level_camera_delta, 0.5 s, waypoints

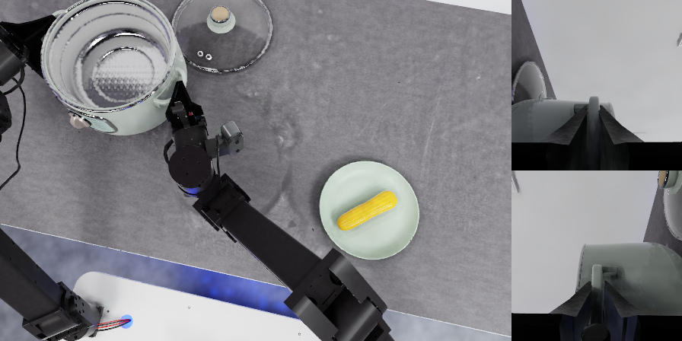R -133 632 324, -22 -1 98, 0 100 1, 9. L -380 631 456, 67 0 74, -1 -100 0, 9. Camera 806, 0 96 26, 100 0 0

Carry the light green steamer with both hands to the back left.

R467544499497499498491 L468543497498500500491
